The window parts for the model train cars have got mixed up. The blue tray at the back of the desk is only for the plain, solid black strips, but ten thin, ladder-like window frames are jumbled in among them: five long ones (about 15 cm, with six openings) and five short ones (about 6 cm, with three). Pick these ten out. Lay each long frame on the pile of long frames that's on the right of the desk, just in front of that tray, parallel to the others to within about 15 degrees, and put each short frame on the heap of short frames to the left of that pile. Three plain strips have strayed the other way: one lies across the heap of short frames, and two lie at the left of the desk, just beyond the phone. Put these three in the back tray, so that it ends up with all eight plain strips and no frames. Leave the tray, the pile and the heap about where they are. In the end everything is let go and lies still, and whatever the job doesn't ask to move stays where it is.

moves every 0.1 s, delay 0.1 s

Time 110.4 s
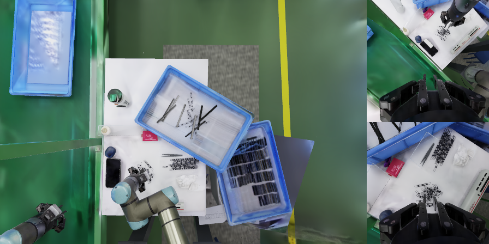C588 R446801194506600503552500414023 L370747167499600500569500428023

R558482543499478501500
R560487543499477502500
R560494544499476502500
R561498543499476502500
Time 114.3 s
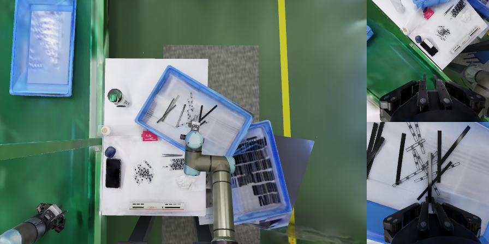C588 R511824241500600499598500481010 L370747167499600500569500428023

R504464500
R510458498
R515460495
R515470495
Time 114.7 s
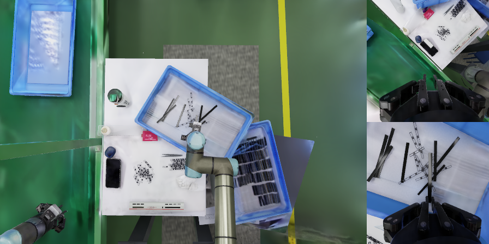C588 R514813240500600499598500482010 L370747167499600500569500428023

R511479497
R505490499
R502494501
R500497501
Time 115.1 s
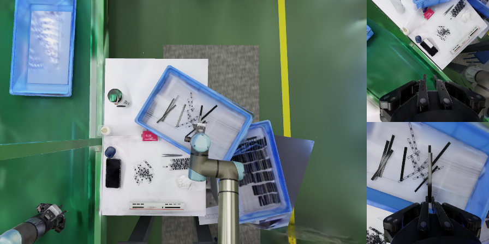C588 R517807238500600499598500482010 L370747167499600500569500428023

R500498501
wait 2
R505499498501504500490
R511500496501507500490
R520507492500519500490
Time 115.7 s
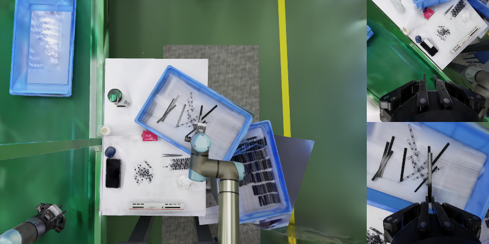C588 R518806238500600500598500480010 L370747167499600500569500428023

R525513491500527500490
R523524491500536500490
R519530492500538500490
R511535495500532501490
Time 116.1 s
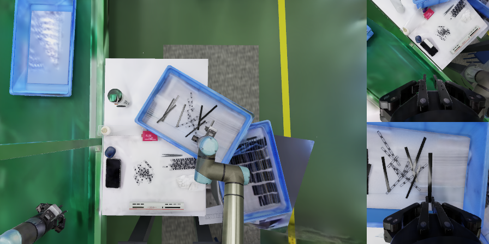C588 R526811236500600500585500448010 L370747167499600500569500428023

R507536496500523501490
R502529499500510500490
R500523499499504500490
R500512499
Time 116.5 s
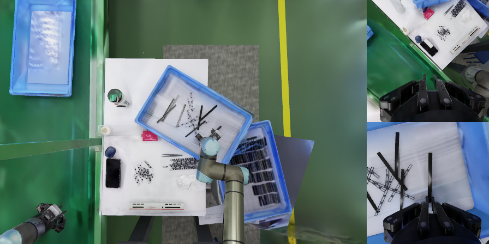C588 R529822235500600501569501428010 L370747167499600500569500428023

R499506499
R499502499
hold
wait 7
R500500500500500500514
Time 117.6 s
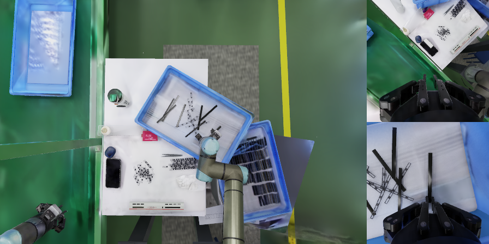C588 R528824234500600500569500428010 L370747167499600500569500428023

R500500500500500500513
R500491500500500500513
R500482500
R493469505500501500500
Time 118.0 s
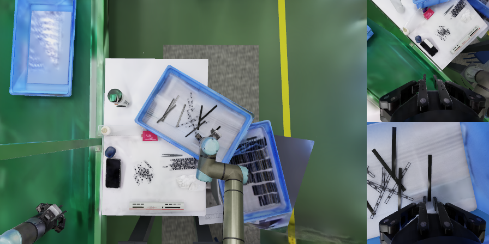C588 R528823234500600500569500428023 L370747167499600500569500428023

R487463511501503500500
R471470522501505500500
R460481529501506500500
R455498532500505500500
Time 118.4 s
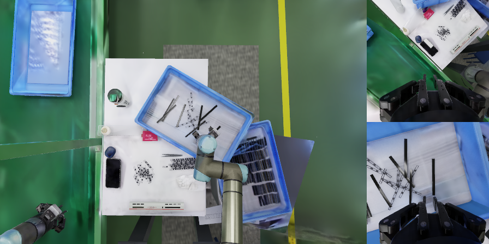C588 R522813239500600500566500425023 L370747167499600500569500428023

R460509528500504500500
R476516518
R488517509
R499510502
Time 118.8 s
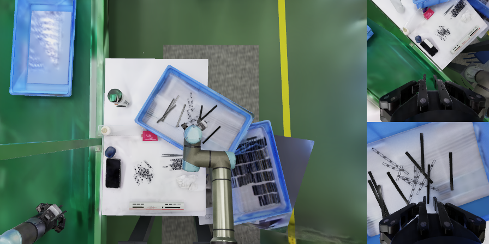C588 R509816247500600500563500422023 L370747167499600500569500428023

R500505501
hold
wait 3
R500504500500501500494
R500509500500501500494
